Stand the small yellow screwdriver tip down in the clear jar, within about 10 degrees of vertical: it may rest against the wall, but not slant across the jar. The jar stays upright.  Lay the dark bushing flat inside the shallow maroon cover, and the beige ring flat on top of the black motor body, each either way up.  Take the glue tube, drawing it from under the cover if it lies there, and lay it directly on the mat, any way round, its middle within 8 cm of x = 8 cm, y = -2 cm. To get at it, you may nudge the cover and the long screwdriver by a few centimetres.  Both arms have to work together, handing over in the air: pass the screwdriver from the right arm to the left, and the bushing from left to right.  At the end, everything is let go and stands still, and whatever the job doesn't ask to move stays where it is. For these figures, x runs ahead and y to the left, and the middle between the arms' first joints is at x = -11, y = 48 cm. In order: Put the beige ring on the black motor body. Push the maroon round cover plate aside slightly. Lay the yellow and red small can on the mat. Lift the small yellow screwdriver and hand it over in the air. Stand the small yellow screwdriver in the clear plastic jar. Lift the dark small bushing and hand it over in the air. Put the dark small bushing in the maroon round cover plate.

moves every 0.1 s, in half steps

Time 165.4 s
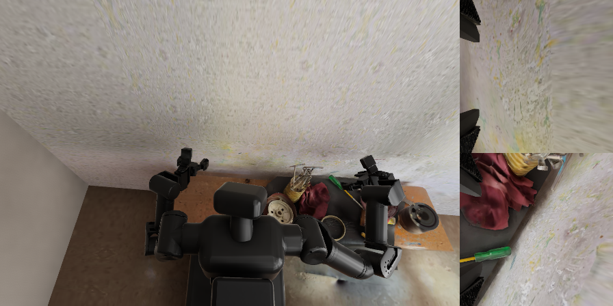C559 R648791383475583549588498548082e629750279 L455790414515558580598499482082e427782299

R502506493
R502512485502500501500
R505530465508500506491
R508544450510500507491
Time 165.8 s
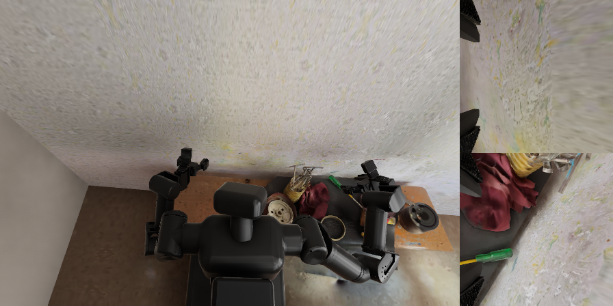C559 R649795379473581552587498549080e626754274 L455790414515558580598499482082e427782299

R514562427513502509482
R517570416515500510485
R520578409516502512480
R522576410516502512485
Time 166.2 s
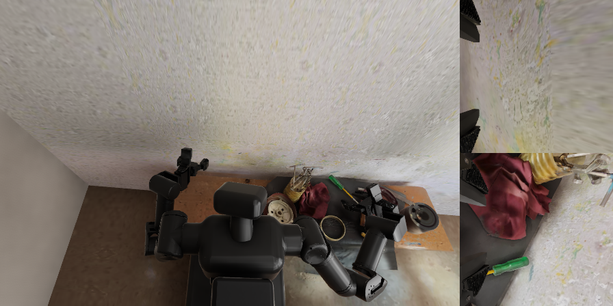C559 R651808363467572561587498549059e614762262 L455790414515558580598499482082e427782299

R521574413514502513481
R519574415513502511486
R518570418513502511482
R517568420513502511488
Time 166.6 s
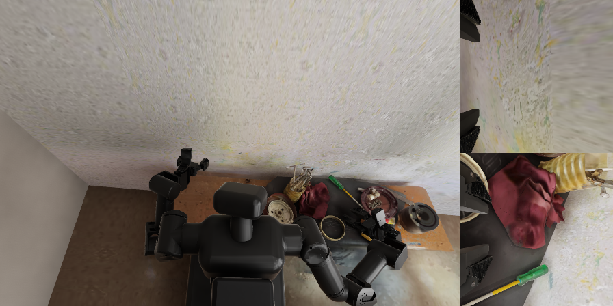C559 R654822347462562568587499549039e608765258 L455790414515558580598499482082e427782299

R517556435511502509487
R512548449509502508491
R510530468506502505493
R507518481503502503500
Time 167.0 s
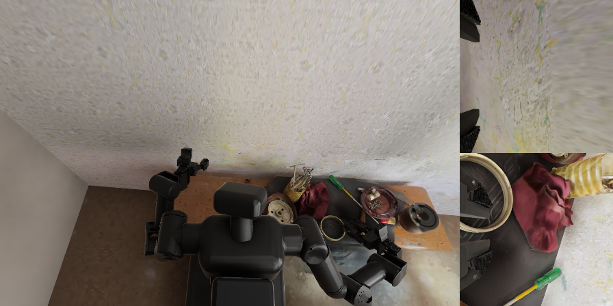C559 R656831337460557572587501549028e608766260 L455790414515558580598499482082e427782299

R504506493
hold
hold
R501496502
hold
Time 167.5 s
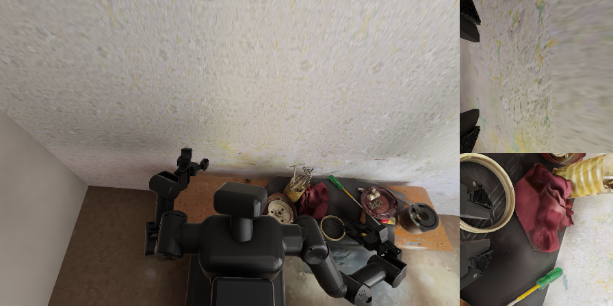C559 R656831337460556572587501548027e608767261 L455790414515558580598499482082e427782299

hold
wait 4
R499512504
R498522509
R492542517
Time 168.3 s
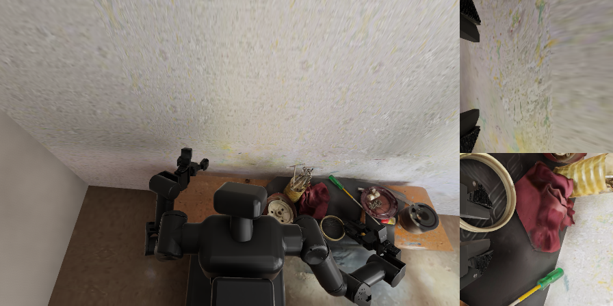C559 R656834338460556572587501549027e609767263 L455790414515558580598499482082e427782299

R492556523
R488554524
R490544522
R492532515
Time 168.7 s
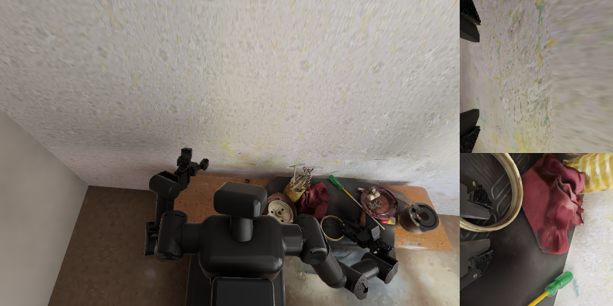C559 R654843342459556572587501549027e611769271 L455790414515558580598499482082e427782299

R493524510
R495512506500500500473
R499506502500500500473
R501502502500500500481
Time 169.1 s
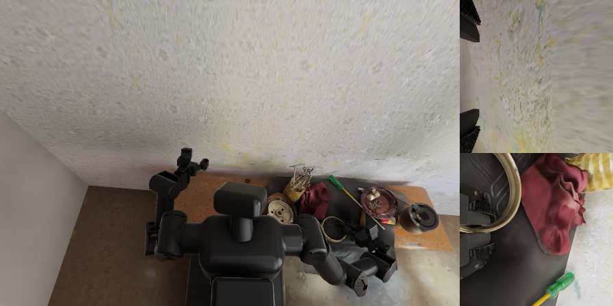C559 R654845343459556572587500549010e611769273 L455790414515558580598499482082e427782299

R498504501500500500491
R498504501500500500491
R498504499500500500491
R498504499
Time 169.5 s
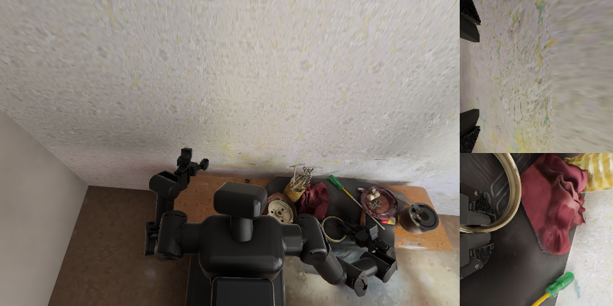C559 R654845343460556572587500549010e611769273 L455790414515558580598499482082e427782299

R498504499
R498504499
R498504499
R498504499
R498504499
R498504499
R498504499
R498504501
R498504501
R498504499
R498504499
R498504499
R498492499
R498480499
R508450498500504500491
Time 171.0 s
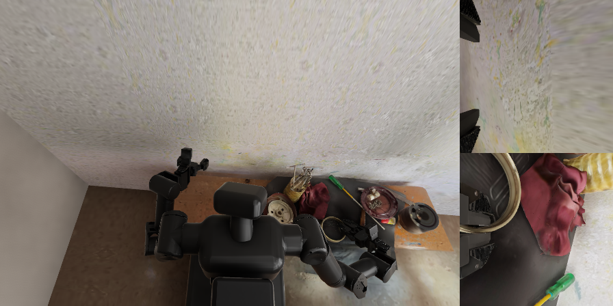C559 R653843342460556572588502548010e610769270 L455790414515558580598499482082e427782299

R519424501499506498491
R543410498494516495491
R564408498493526496491
R577408494493534496491
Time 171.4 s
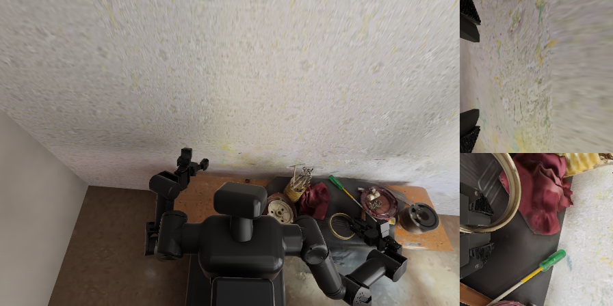C559 R663828341471560574594504534010e607766259 L455790414515558580598499482082e427782299

R583412493490538495491
R593414492490542495491
R602414493490546495491
R616424491494554495491
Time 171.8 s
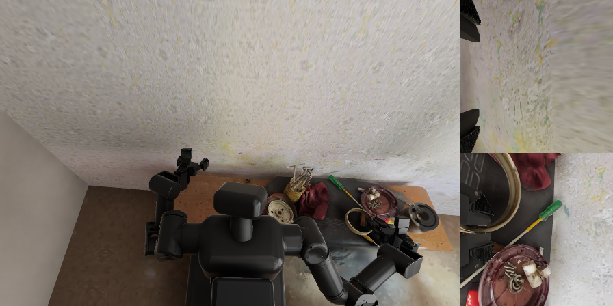C559 R683814339497567574600504500010e608763255 L455790414515558580598499482082e427782299

R626432491498558494491
R630448489502560493491
R631454491504560491491
R628466490506562492491
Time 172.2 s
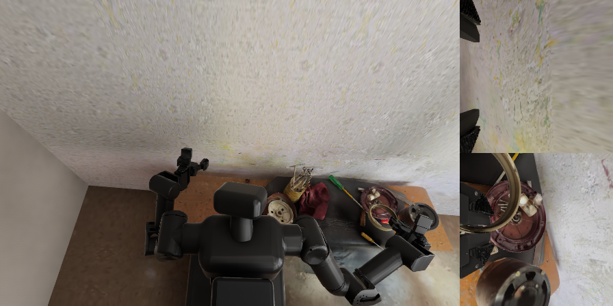C559 R710806335533567566590499457010e612765263 L455790414515558580598499482082e427782299

R629470492508562493491
R627476492510562493491
R627480492512562490491
R617488493512556492491
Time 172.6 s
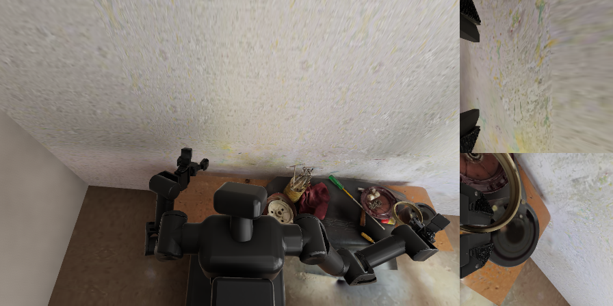C559 R736804331563562547562496422010e617766281 L455790414515558580598499482082e427782299

R611490495512552492491
R593488496510544493491
R571492500509536495491
R548494501508522498491
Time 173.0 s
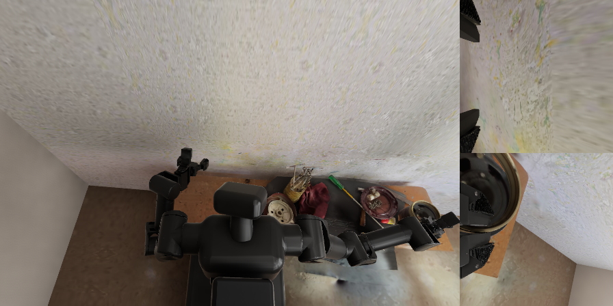C559 R753804329577557529537498407010e622761295 L455790414515558580598499482082e427782299

R532492503506514498491
R516492499504508499491
R507488504
R506488500
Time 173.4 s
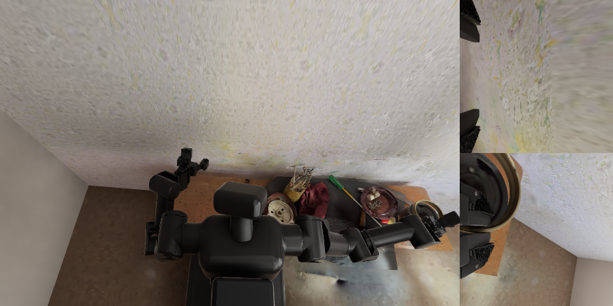C559 R755804329578557526532500405010e624758298 L455790414515558580598499482082e427782299

R506488500
R506488500
R506486500
R506486500
R506486500
R506486500
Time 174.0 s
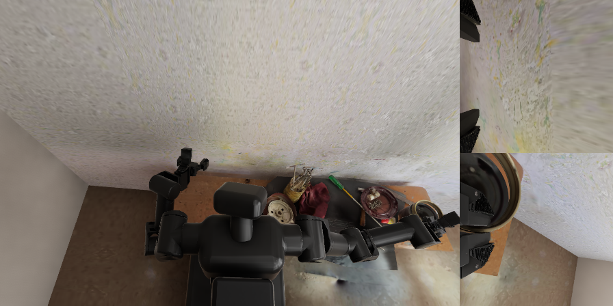C559 R755804329578557526532500405010e624758298 L455790414515558580598499482082e427782299

R506486500
R505488503
R502492501
R501496502
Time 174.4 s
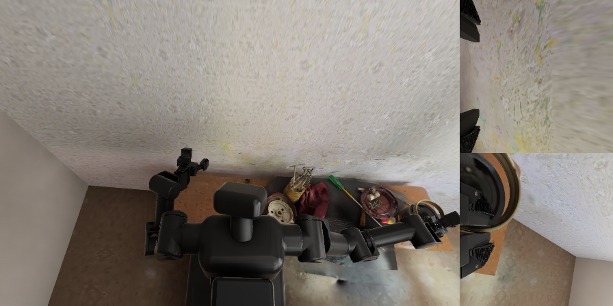C559 R756803329578556527532500405010e624758298 L455790414515558580598499482082e427782299

hold
hold
hold
R500508500
R502516499
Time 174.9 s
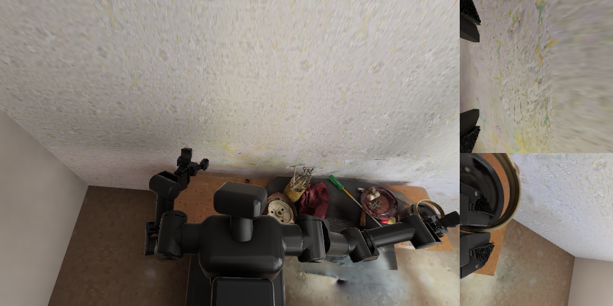C559 R756803329579556527532500405010e624758298 L455790414515558580598499482082e427782299

R504530499
R507538496
R505534496
R501528498
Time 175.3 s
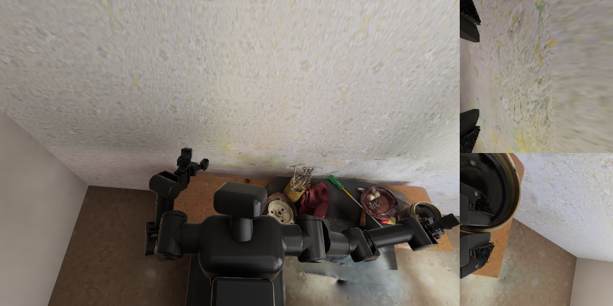C559 R757809329578556527532500405010e625757298 L455790414515558580598499482082e427782299

R501518498
R501514498
R502508499
hold
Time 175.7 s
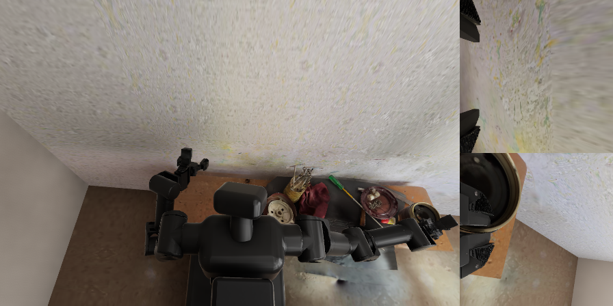C559 R757812329578556527532501405010e625756298 L455790414515558580598499482082e427782299

hold
hold
hold
R499498498499500498519
R499498498499500498519
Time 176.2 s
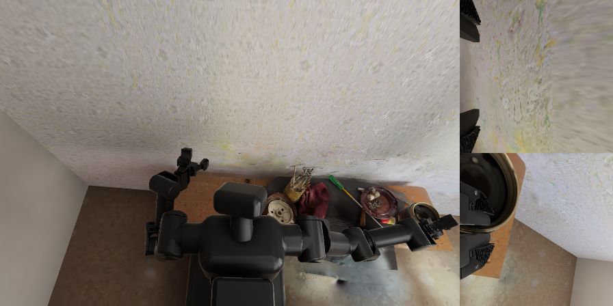C559 R757811329579555527532500405016e625757298 L455790414515558580598499482082e427782299

R495490497498500501517
R490484495499500502508
R481460493498498501500
R471446494499496502500
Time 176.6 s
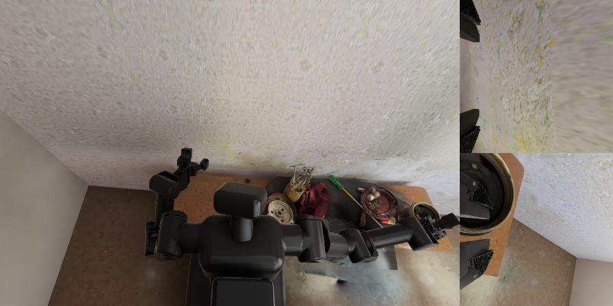C559 R754805329578556528533500406028e623759296 L455790414515558580598499482082e427782299

R454452499495486504500
R443466504493476506500
R413494510487460512492
R396502515482450516492
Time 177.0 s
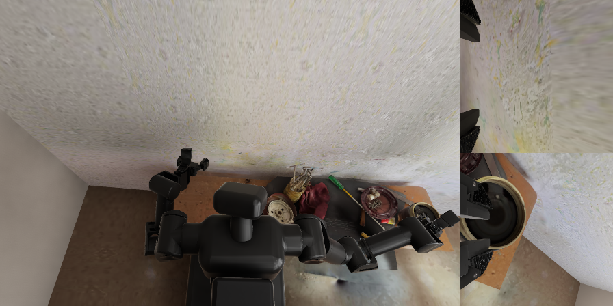C559 R740799332566563541554499416025e620763288 L455790414515558580598499482082e427782299

R385526514480444516487
R382542515482442516490
R390582509484448515488
R405602509487454512492
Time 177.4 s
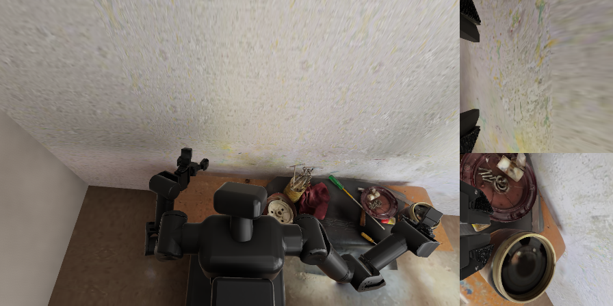C559 R718808337540573556582498443011e618763273 L455790414515558580598499482082e427782299

R420616504491462511493
R434612500494470508500
R459598503495482506494
R477586507495490506500
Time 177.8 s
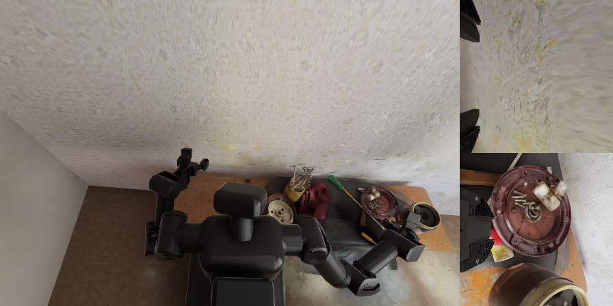C559 R707828339526576559592500460000e615765270 L455790414515558580598499482082e427782299

R493568512
R501558512
R504544513
R502534514
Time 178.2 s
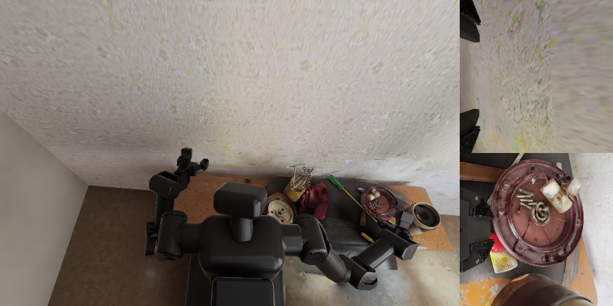C559 R708837342525576559592500461000e616765275 L455790414515558580598499482082e427782299

R502518520
R501510525
R502504529
R500502529
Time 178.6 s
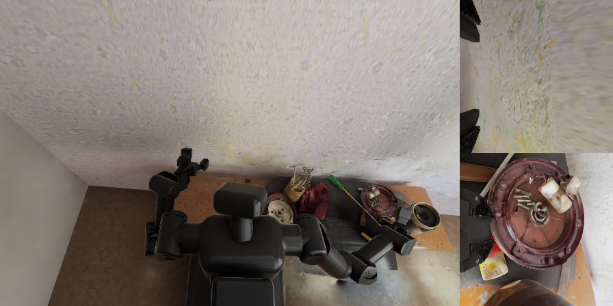C559 R709839348525577559592500461000e617765279 L455790414515558580598499482082e427782299

R500504527
R500504527
R497492505
R493480483
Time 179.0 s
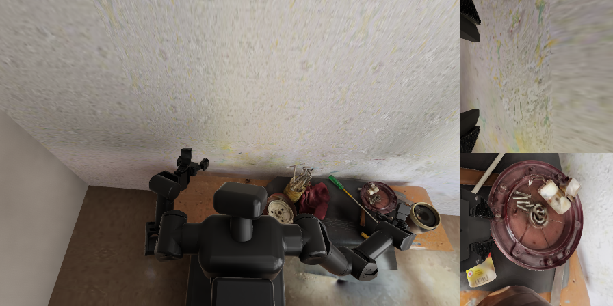C559 R709837351525577559592500461000e618765281 L455790414515558580598499482082e427782299

R492460471
R489448470
R494454479
R494470485
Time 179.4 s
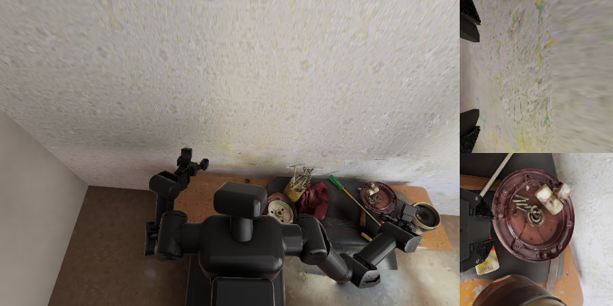C559 R707828347525577559592500461000e617764275 L455790414515558580598499482082e427782299

R493492490
R496500493
R496506495
R496506495
R496506495
R496506495
R496506495
